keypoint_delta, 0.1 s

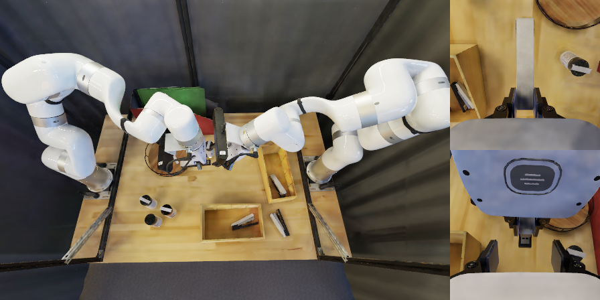R -37 702 311, -63 78 -2, -9 -5 99, 63. L -86 734 309, 11 99 3, -6 -2 100, 21. Camera 1002, 0 90 43, 100 0 0

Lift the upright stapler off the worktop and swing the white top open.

R485521491488489503487489492 L468483485509500482506500524
